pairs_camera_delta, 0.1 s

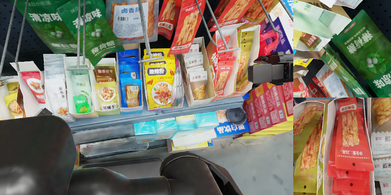R 379 -97 629, -7 -15 99, -11 -98 -16, 40. L -298 38 564, 54 -73 42, 55 -7 -83, 90. Camera 753, 1 -35 -94

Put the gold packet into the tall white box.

R: position x=+2 y=+8 z=-4 rotation rx=-1.6 ry=+0.0 rz=-0.1 | L: position x=+10 y=+0 z=-3 rotation rx=-0.6 ry=+2.1 rz=-0.7 grip=+1
